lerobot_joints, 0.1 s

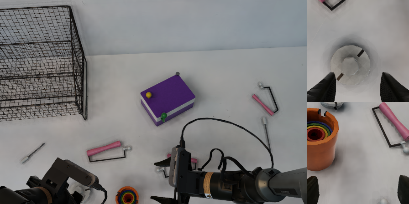R joints 33 98 -18 -45 -45 -4, 195 -30 60, 25 78 -57, 97 -18 18, 75. L joints -35 63 -22 -5 30 3, 172 174 86, 30 -21 -93, -57 -82 1, 40. Camera 10 -6 783, 49 -3 -87, -6 -100 0
{"right_j1.pos": 33.5, "right_j2.pos": 97.6, "right_j3.pos": -17.9, "right_j4.pos": -44.9, "right_j5.pos": -44.6, "right_j6.pos": -3.9, "right_grip.pos": 75, "left_j1.pos": -35.0, "left_j2.pos": 63.5, "left_j3.pos": -22.4, "left_j4.pos": -5.4, "left_j5.pos": 29.8, "left_j6.pos": 3.2, "left_grip.pos": 40}

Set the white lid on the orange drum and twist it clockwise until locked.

{"right_j1.pos": 35.3, "right_j2.pos": 104.2, "right_j3.pos": -17.9, "right_j4.pos": -50.7, "right_j5.pos": -55.7, "right_j6.pos": 2.0, "right_grip.pos": 75, "left_j1.pos": -33.0, "left_j2.pos": 62.1, "left_j3.pos": -20.2, "left_j4.pos": -3.9, "left_j5.pos": 28.3, "left_j6.pos": -0.7, "left_grip.pos": 40}
